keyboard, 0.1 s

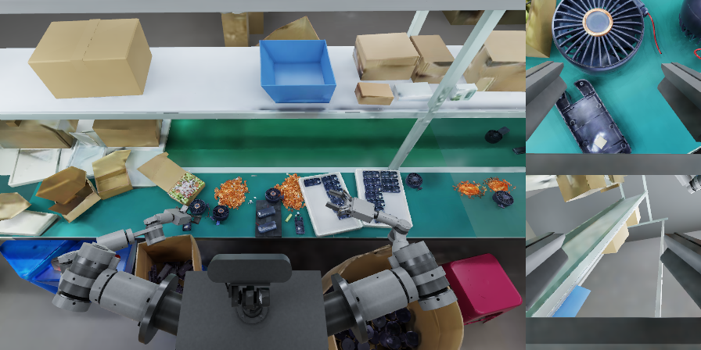R 286 1170 633, -93 -8 36, -32 -30 -90, 73. L -375 1385 655, 26 84 48, 89 -1 -47, 74. Camera 1439, -1 84 54, 100 1 0

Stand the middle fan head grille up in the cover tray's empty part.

L> d14 r13 s3 k2 e2
